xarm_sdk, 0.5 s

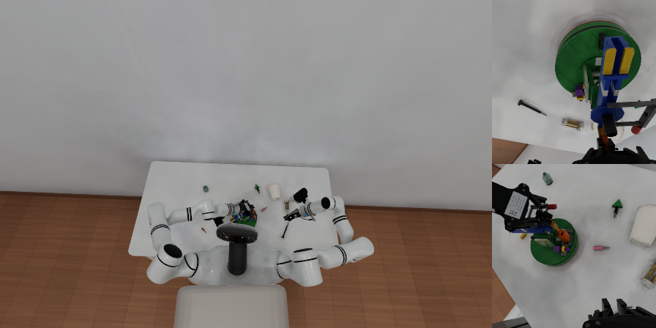R 302 -251 152, 10 45 -89, 68 -68 -26, 15. L 349 -63 162, 34 -61 -71, 87 48 1, 6. Camera -149 -22 1473, 50 0 -86, 1 -100 1
right.set_servo_cartesian([301.6, -250.7, 151.7, -163.4, -22.0, 38.9])
right.set_gripper_position(212)
left.set_servo_cartesian([348.8, -63.1, 161.6, 179.6, 44.7, 118.7])
left.set_gripper_position(80)

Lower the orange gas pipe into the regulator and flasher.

right.set_servo_cartesian([301.7, -250.6, 151.6, -163.5, -21.9, 38.9])
right.set_gripper_position(223)
left.set_servo_cartesian([349.7, -63.4, 155.1, 179.4, 44.7, 118.3])
left.set_gripper_position(0)
